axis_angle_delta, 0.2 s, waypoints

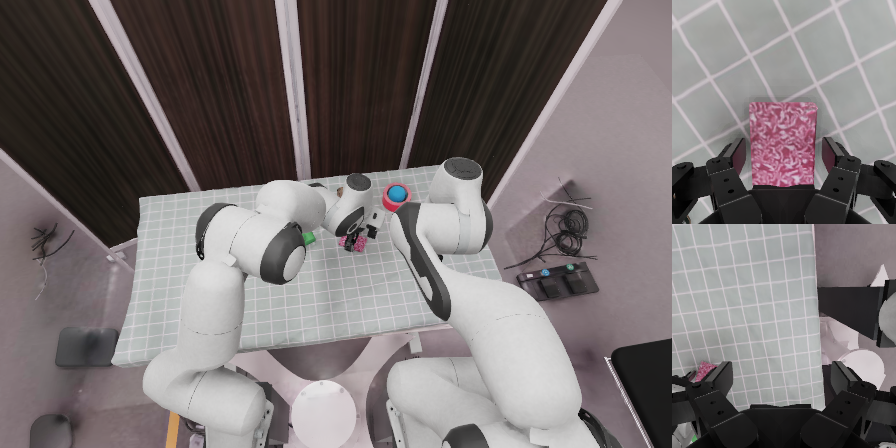R 323 -249 300, -4 3 -100, -100 1 4, 85. L 519 -88 19, 0 0 -100, -93 37 0, 66. Camera -119 -16 1193, 51 -1 -86, -2 -100 0

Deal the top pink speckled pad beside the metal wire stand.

left position: 0.0 0.0 0.0; gripper: 4.9
